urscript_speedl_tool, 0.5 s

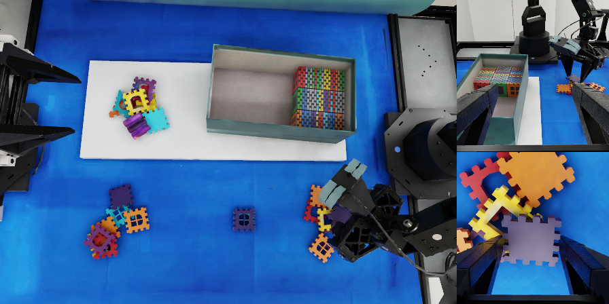R 274 627 -10, -11 99 12, 70 0 72, 46. L -178 358 129, 100 -2 -1, -2 -2 -100, 61. Camera 655, 6 98 20, 100 -6 0

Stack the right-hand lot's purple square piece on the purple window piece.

speedl(in_tool([0.004, 0.002, -0.036, 0.00, 0.00, 0.00]), a=5) # right
rq_move(92) # right
speedl(in_tool([0.000, 0.000, 0.000, 0.00, 0.00, 0.00]), a=5) # left
rq_move(3) # left
